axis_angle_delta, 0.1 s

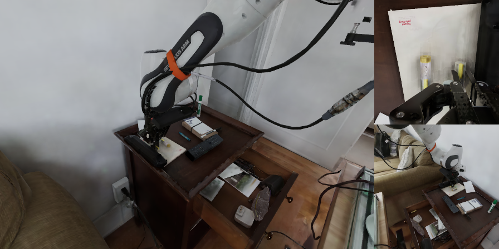R 665 135 283, 0 2 -100, 1 100 2, 14. Camera 217 459 732, 57 -63 -53, -71 -70 8

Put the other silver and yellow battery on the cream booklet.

position: 0.2 -1.3 -0.5; rotation: -0.96 0.18 0.20 1.5; gripper: 0.0
